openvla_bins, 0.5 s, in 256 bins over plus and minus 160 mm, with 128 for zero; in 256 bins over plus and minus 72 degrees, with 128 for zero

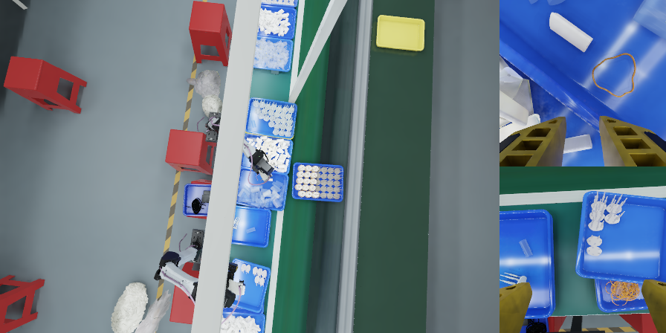R -77 562 1092, 48 16 86, -13 98 -11, 94. L 77 20 1405, 17 30 94, -85 53 -1, 28. Camera 1453, 0 -11 -99

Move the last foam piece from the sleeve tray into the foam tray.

128 128 128 128 128 128 255 142 155 126 129 128 70 77
